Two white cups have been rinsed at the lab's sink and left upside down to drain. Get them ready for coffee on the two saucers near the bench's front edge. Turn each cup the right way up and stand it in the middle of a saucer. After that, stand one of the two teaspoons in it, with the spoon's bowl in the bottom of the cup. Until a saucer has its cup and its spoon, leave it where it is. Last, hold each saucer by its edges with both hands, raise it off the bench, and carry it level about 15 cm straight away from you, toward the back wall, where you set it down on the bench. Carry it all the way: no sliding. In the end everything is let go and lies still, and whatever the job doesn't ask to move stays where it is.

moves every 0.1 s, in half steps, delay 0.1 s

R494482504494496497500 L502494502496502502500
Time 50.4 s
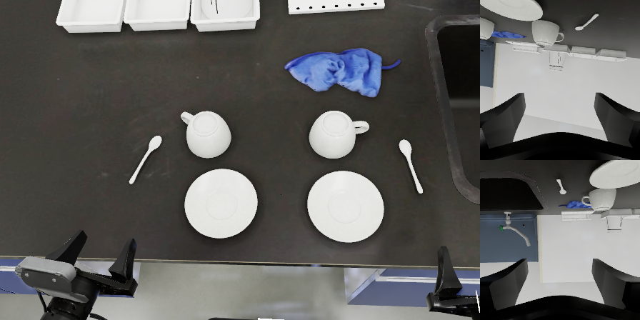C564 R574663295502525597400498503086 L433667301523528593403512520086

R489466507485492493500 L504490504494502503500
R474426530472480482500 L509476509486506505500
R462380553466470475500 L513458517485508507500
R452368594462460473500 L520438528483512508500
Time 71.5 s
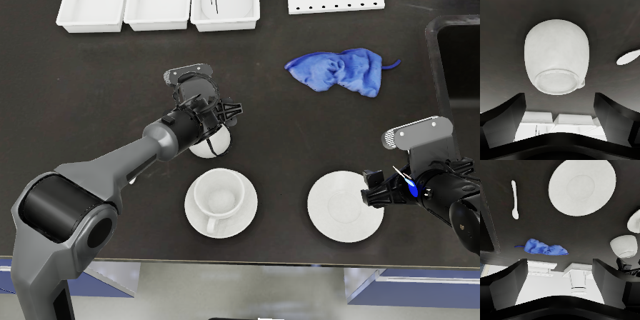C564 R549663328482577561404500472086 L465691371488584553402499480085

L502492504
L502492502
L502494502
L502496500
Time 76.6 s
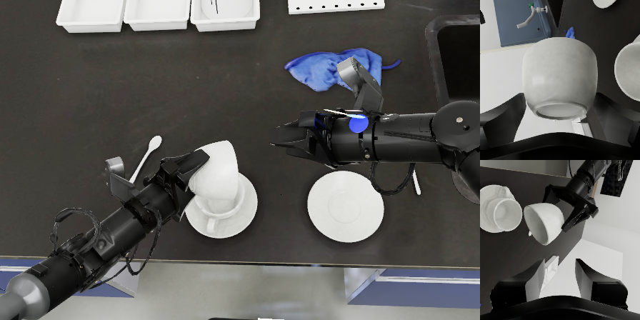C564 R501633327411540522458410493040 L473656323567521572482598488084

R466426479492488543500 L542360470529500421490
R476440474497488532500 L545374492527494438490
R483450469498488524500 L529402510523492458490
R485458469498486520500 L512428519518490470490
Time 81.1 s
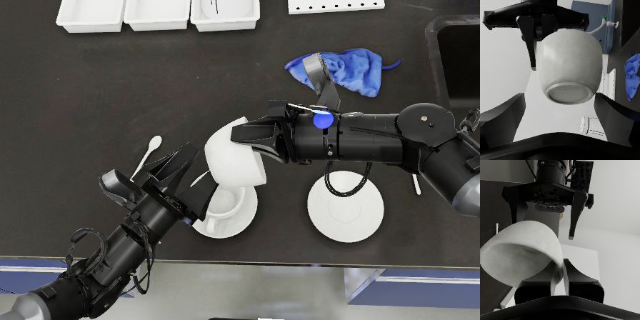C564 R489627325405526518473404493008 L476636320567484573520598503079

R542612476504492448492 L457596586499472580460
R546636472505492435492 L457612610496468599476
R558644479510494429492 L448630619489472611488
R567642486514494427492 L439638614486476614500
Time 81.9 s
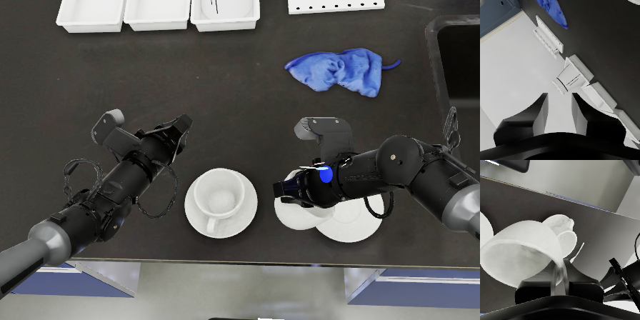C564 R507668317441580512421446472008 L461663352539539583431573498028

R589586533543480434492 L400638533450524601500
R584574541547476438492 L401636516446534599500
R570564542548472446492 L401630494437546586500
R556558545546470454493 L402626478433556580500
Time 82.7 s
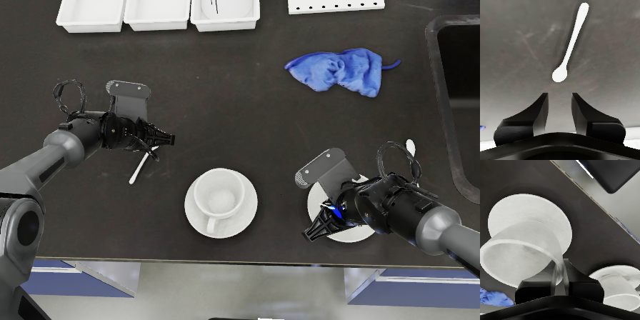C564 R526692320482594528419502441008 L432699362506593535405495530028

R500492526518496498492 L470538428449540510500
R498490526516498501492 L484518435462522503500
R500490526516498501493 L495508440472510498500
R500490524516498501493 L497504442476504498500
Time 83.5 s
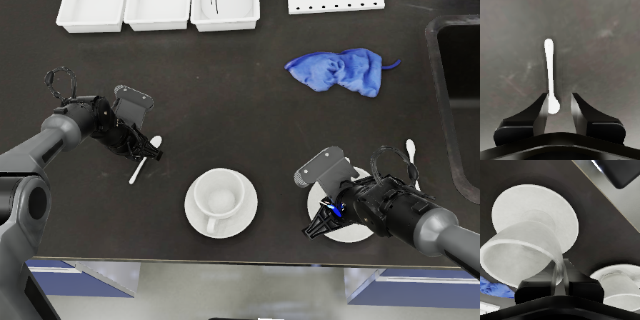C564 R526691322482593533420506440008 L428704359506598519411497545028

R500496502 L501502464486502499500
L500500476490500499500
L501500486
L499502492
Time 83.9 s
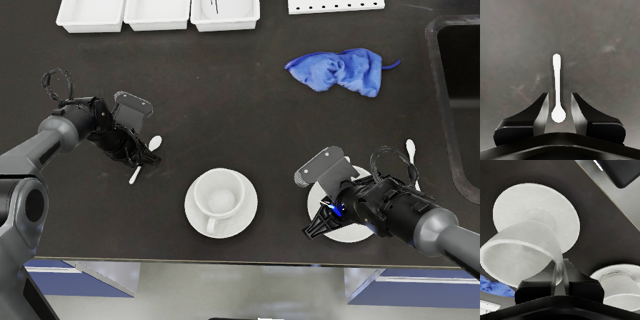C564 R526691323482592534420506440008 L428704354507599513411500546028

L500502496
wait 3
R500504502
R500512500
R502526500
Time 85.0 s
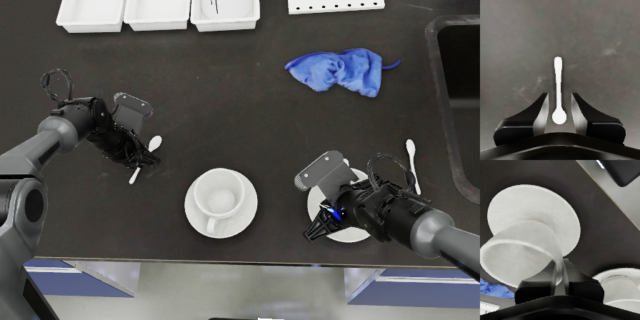C564 R526695323481592535420506440008 L428704354507599512411501546028

R502520500
R502512500
R504512500
R504512500
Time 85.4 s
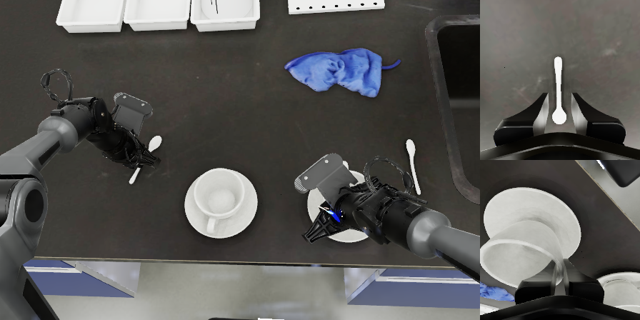C564 R526697323481592535420507440008 L428704354507599512411501546028

R504512500
R504510498
R504506500
R502502500498500498523
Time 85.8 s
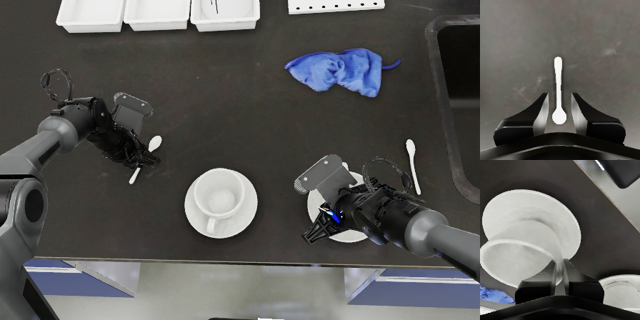C564 R526698323481592535420506440008 L428704354507599512411501546028

R502500500498500498523
R500500500500500500516
hold
R502490500
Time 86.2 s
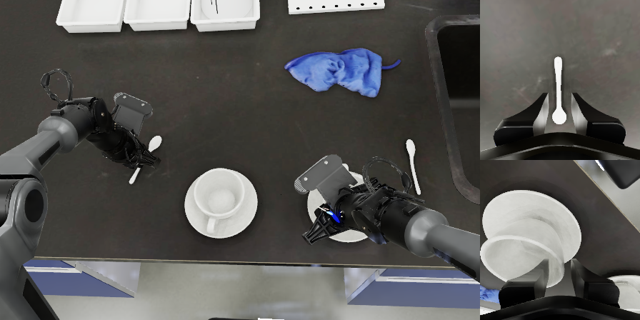C564 R526698323481592535420506440029 L428704354507599512411501546028

R504482498498500498500
R506454497
R506428497
R525418510496512500500
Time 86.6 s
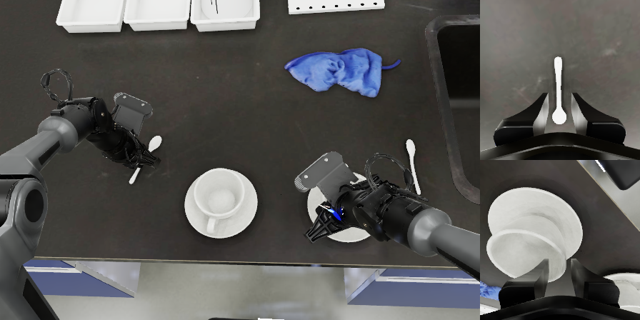C564 R527695323482592535421508439029 L428704354507599512411501546028

R544418520494522501500
R579444537490536501500
R605466549490544503500
R625496556488552505500
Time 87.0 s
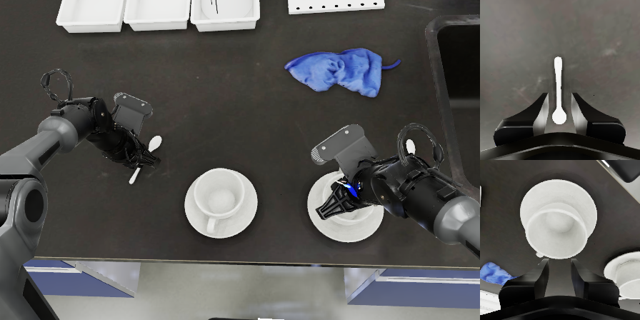C564 R535683329487593536414507450029 L428704354507599512411501546028

R631518557488552505500
R631546551486550505500
R626566543487548507500
R609588533491540507500
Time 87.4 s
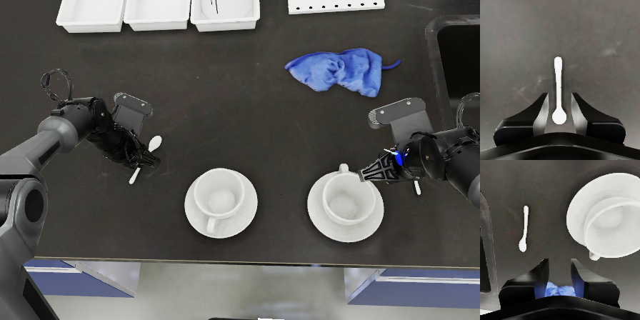C564 R558686339496594534403504477029 L428704354507599512411501546028

R591602528495534506500
R559602515496524504500
R536602501496516504500
R515566493496510502500
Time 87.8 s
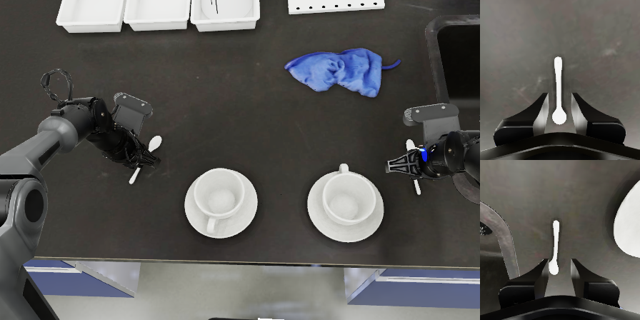C564 R573701345500595532400502494029 L428704354507599512411501546028

R503534492498506502500
R499510492
R497504492
R497504488
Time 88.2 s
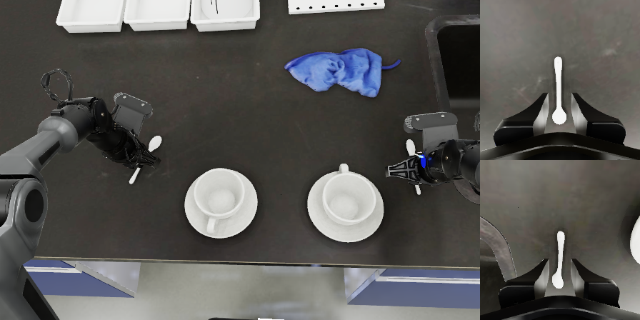C564 R574707345500595532400501496029 L428704354507599512411501546028

R497504488
R497504490
R497502492
R498500496
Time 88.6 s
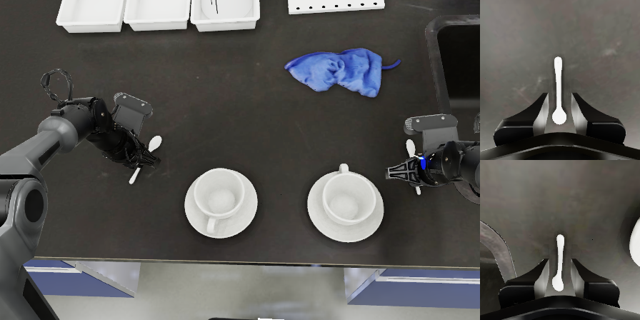C564 R574708344500595531400501496029 L428704354507599512411501546028

hold
hold
hold
R498504498
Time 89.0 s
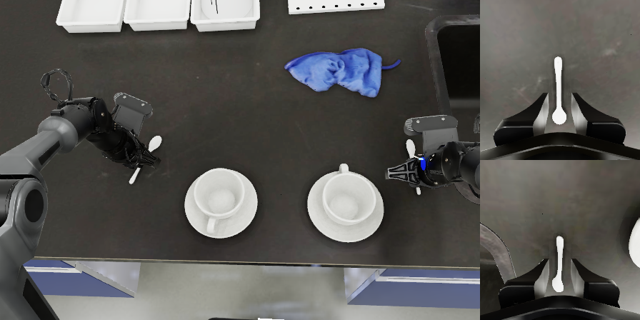C564 R574708344500595531400501497029 L428704354507599512411501546028

R500510500
R500514500
R500518502
R500522500
R500520500
R498520502
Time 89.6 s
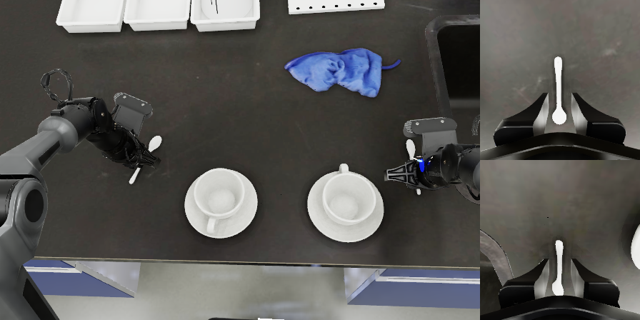C564 R574710343500595531400500498029 L428704354507599512411501546028

R498520502
R500520502
R498520502
R498520502
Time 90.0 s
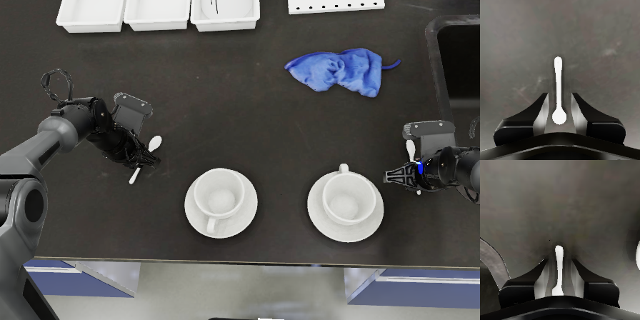C564 R574712344500595531400500499029 L428704354507599512411501546028

R500524500
R500500500500500500500
R500500500
R500504498
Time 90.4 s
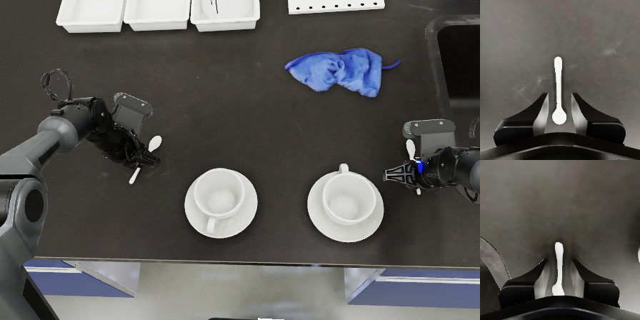C564 R574712345500594533400500499029 L428704354507599512411501546028

R500504498
R500504498
R500502498
R500502498498498500471
R500502498500498500471
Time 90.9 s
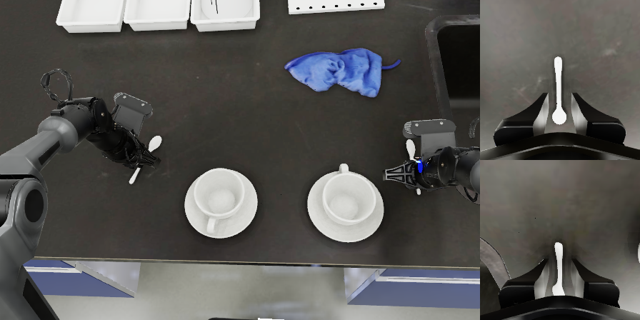C564 R574712345499595532400499500023 L428704354507599512411501546028

R500502500500498498484
R502502500500498498495
R500502500500500500495
R500502500500498500495
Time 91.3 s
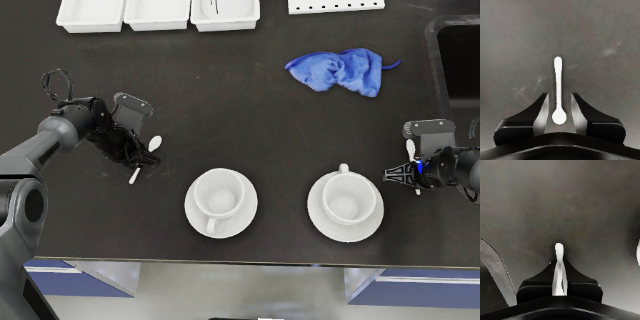C564 R574712344499595532400499500006 L428704354507599512411501546028

hold
hold
hold
hold
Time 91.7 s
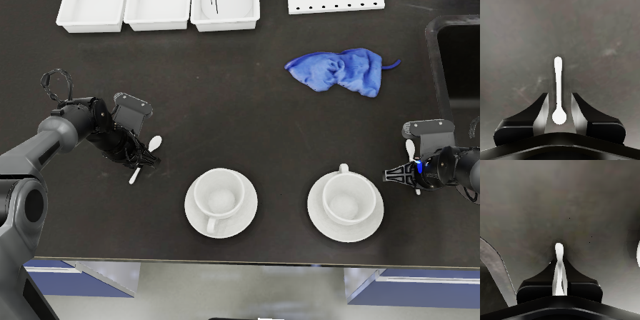C564 R574712344499595532400500498006 L428704354507599512411501546028

L500506500
L500512500
L500514500
L500518502
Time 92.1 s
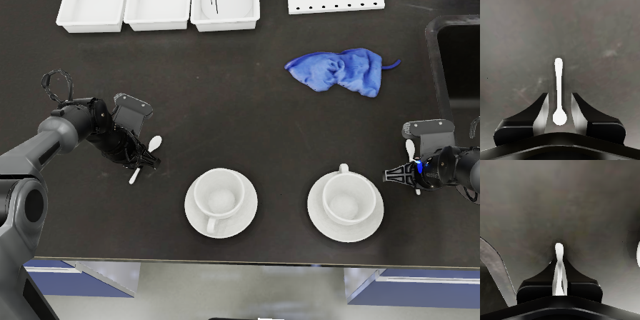C564 R574712344499595532400500498006 L428704353507599512411501546028

L500522504
L501524506
L501520506
L501518506
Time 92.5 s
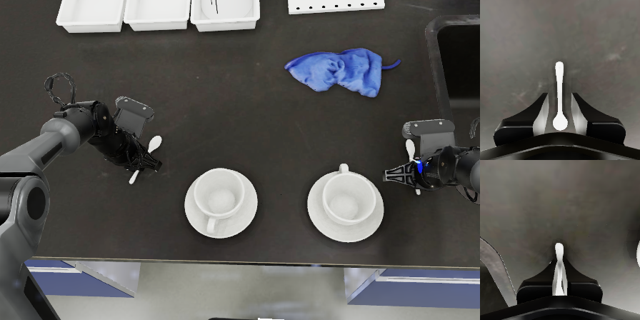C564 R574712344499595532400500499006 L428707353507599511411501546028

L500520504
L500522504
L500524504
L501524506
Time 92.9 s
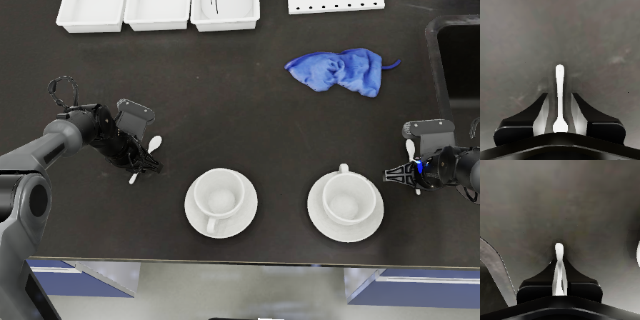C564 R574712344499595532400500499006 L429709353507599511411501546028

L501520506
L501520506
L500522504
L500520504
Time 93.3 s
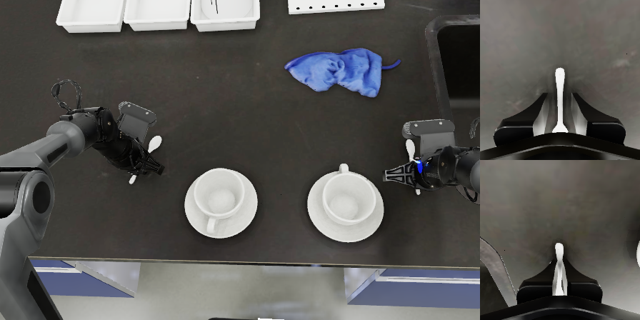C564 R574712344499595532400500499006 L429711353507599511411501545028

L500520504
L500500500500500500500
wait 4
L500500500
L500500500500500500472
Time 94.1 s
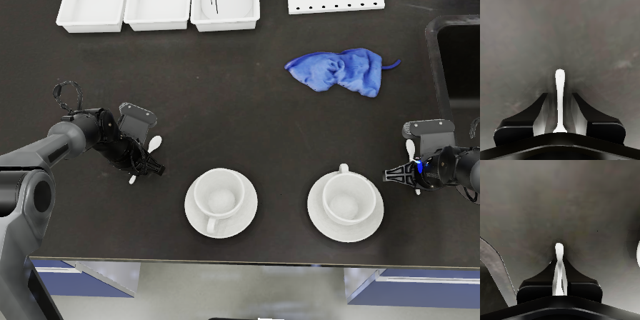C564 R574712344499595532400500499006 L429712353507599511411501545028

L500500500500500500472
L500500500500500500486
L500500500500500500495
L500500500500500500495
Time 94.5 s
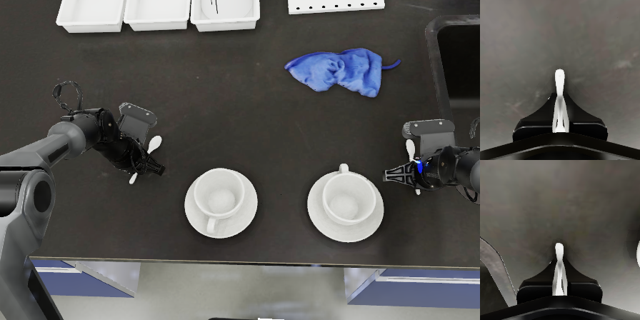C564 R574712344499595532400500499006 L429712353507599511411501545006

L500500500500500500495
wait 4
R500494500 L500494500
R500486500 L500488500
R500468500 L502470500
R498448500500498498495 L502452500500502500495
R488420499499484494495 L512424501502514504495
R478398504501470488495 L522406504504528506495
R464392503500444478495 L540402497505552516495
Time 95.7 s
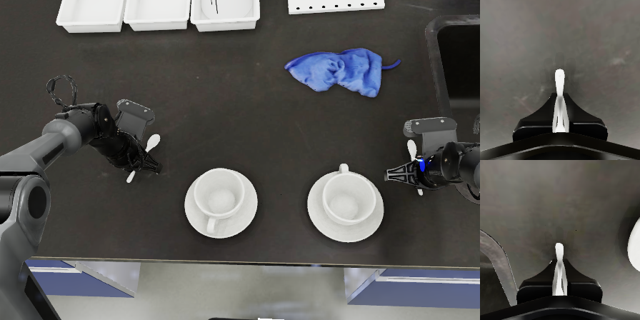C564 R574707343499596529400500496006 L429706352507599510412502547006

R452398498499424470495 L551406488506572522495
R449412492497412462495 L556422479505584530495
R449422490497408460495 L554432477505588534495
R453430488494406458495 L548442480505590538495
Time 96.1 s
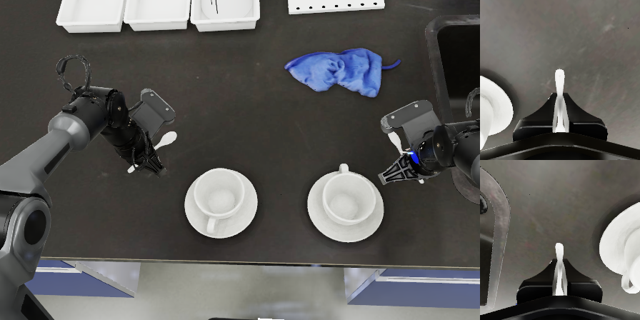C564 R566695342501596527410513457006 L438693349500600509436493576006

R455434488494406456495 L545446482505590540495
R461434487496406456495 L541446484506588542495
R463434487496408454495 L541446486508588544495
R467434487496408454495 L539446489508588545495
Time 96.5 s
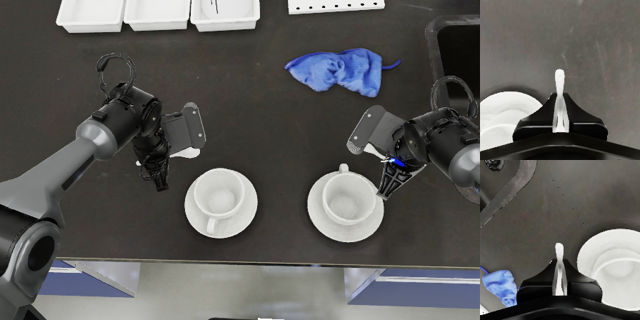C564 R558688340508597525448525418006 L446685345487598514482484597006

R469432487494410452495 L540446493510588545495
R471432486494410450495 L540446495510586547495
R475432486494410448495 L540444495512586549495
R477434486495412446495 L542446496515584553495
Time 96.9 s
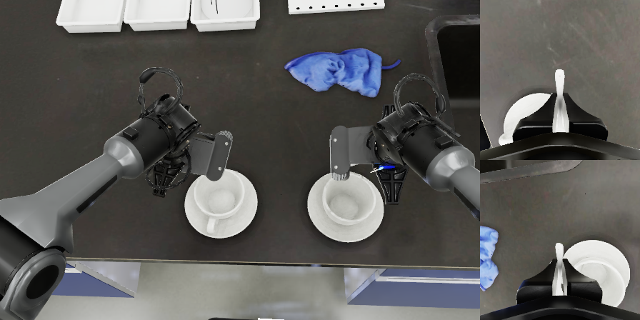C564 R551681338516595526501527404006 L455678342476594526533482593006

R479434486495412444495 L542448496517584555495
R481444488495416444495 L546464498519580555495
R483454489495420442495 L548476500519578555495
R489476493498434450495 L545498504518566547495
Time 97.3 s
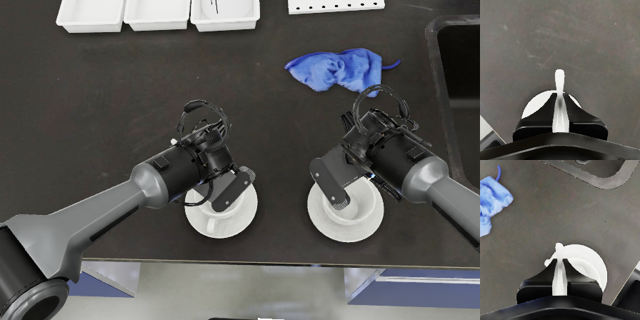C564 R544675335525591534558514420006 L465673339471584547577492563006

R494494497498448458495 L541516509515554537495
R506498497499470470495 L525516514512534525495
R514496499500484478495 L511508515509520517495
R516490501503492484495 L501498514509512513495
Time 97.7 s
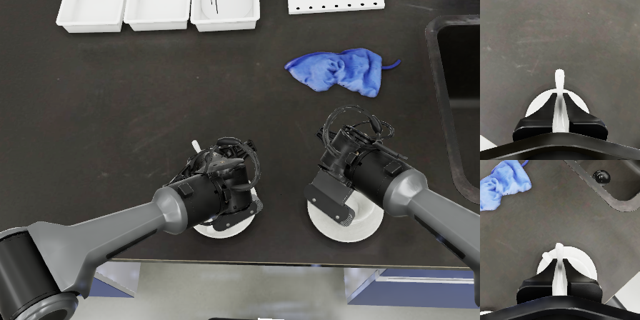C564 R541676335528588539574505433006 L470675339473579555589498547006

R518488500503496486495 L499494514507508511495
R518488500503496488495 L499494514507508511495
R516488499503496488495 L499494514507506509495
R516490499501498490495 L499494512507506509495
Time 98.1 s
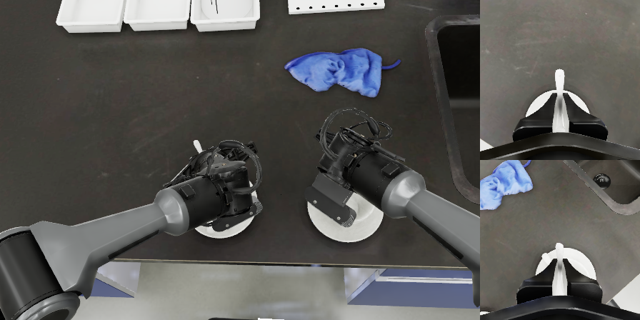C564 R542676335530587540576504435006 L471675339472578557590499544006

R512490497501500492495 L499494508504504506495
R508492497 L498496504
R506494497
R502496500
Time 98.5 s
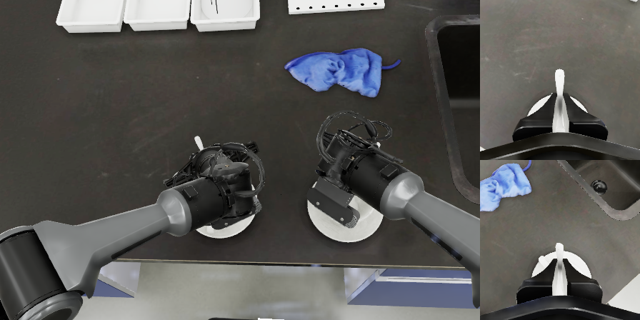C564 R543675335533585541577501436006 L471675340472576559591501542006

R502496500
hold
hold
hold
hold
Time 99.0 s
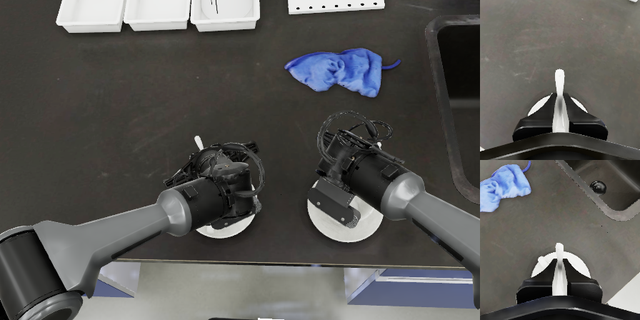C564 R544675335533585541577501436006 L471675340472575559591501542006

hold
R500510500 L498510500
R500520500 L498520500
R498544502 L500544500
R496566504 L502566500
R494582504 L504578502
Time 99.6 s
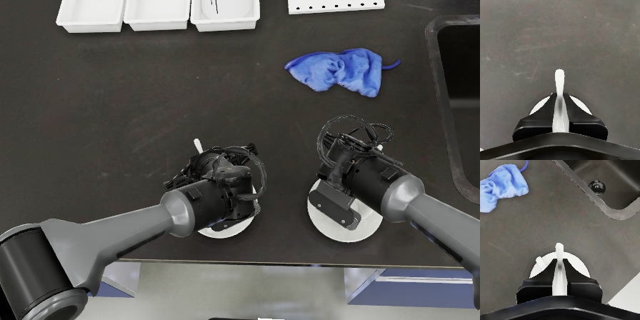C564 R544677334534585541576501435006 L470678340470575559591503542006

R494588503 L504578502
R494576503 L504564502
R494562503 L500550502
R494540501 L498530500
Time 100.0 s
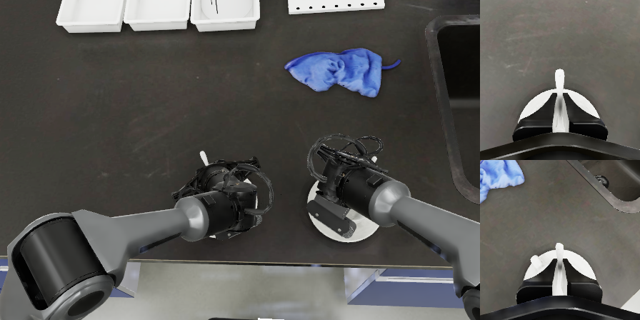C564 R544689335534585541576501435006 L471690340471575560591503541006

R496524500 L496514500
R496516498 L496506500
R498514498 L494504499
R498514498 L494504499
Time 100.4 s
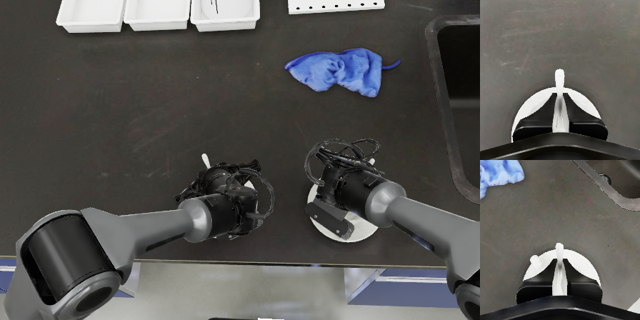C564 R544691335533585542576502435006 L471693340472575560591502541006

R498514496 L494502499
R498512496496500500519 L496502500500496498519
R498506498496500500519 L498500500500496500519
R496496496498500500514 L501492494500498500514
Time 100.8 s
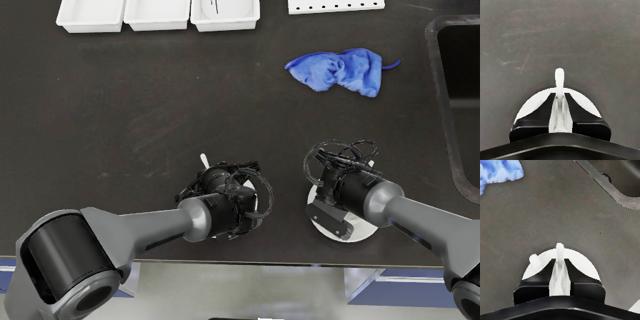C564 R544692335533585541577501436016 L471693340472575560591501542016

R493488493 L503484490
R491468487 L508462479
R488450481 L512438471500496500500
R504436478501516506500 L514420457501484488500
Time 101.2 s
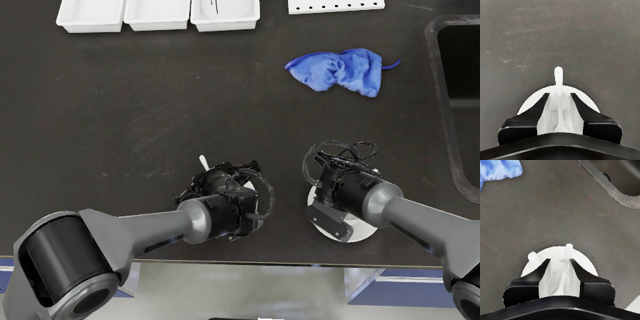C564 R544692334534585540577500436024 L471691339471575559591501542023

R520432476501530510500 L516414446500472478500
R544450470496552518500 L521438438492454458500
R561470467490570527500 L526464432485440447500
R565492460487580533500 L536496433481430437500
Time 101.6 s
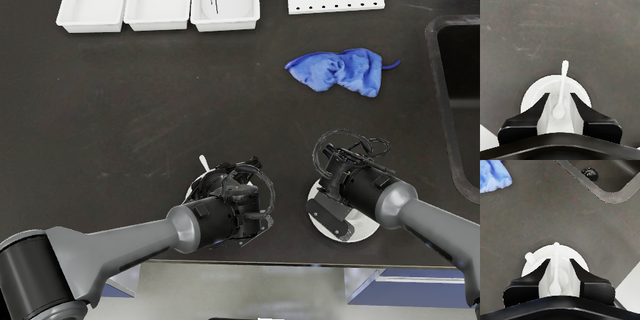C564 R547684329535588533565503424024 L473680331472580553581491557023

R557504457485584537500 L547514434478426434500
R542510456483584540500 L557522439476422434500
R532512455483584542500 L566522446474420432500
R518512456482582544500 L576518455474418432500
